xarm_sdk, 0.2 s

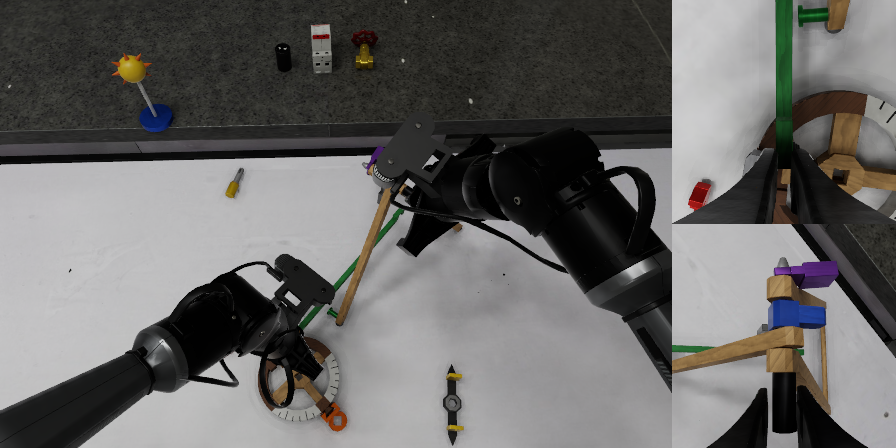R 384 -138 234, 49 23 -84, 73 -63 26, 12. L 260 39 60, 15 -12 -98, -67 -74 -1, 8. Camera 91 -23 710, 48 -2 -88, -5 -100 0
right.set_servo_cartesian([384.3, -138.1, 234.3, 162.9, -28.5, 57.5])
right.set_gripper_position(101)
left.set_servo_cartesian([260.5, 39.2, 59.9, -179.2, -11.2, -42.3])
left.set_gripper_position(65)

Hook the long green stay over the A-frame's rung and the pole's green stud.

right.set_servo_cartesian([384.3, -137.9, 234.4, 162.9, -28.5, 57.5])
right.set_gripper_position(0)
left.set_servo_cartesian([273.5, 9.5, 53.9, -180.0, -13.3, -41.9])
left.set_gripper_position(0)
